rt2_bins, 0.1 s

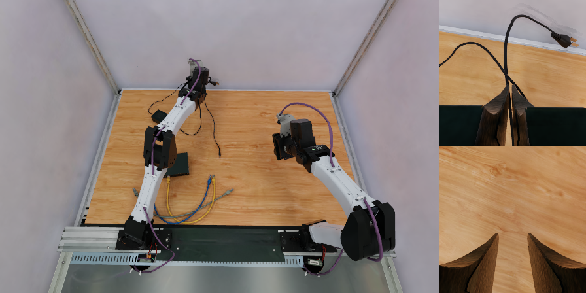R 324 -209 138, 65 24 -72, 35 -94 0, 35. L 654 141 128, 86 17 -48, 18 -98 -2, 2. Camera -152 20 963, 51 1 -86, 1 -100 0

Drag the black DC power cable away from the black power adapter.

0 128 128 128 128 128 128 155 128 127 131 128 127 127 255
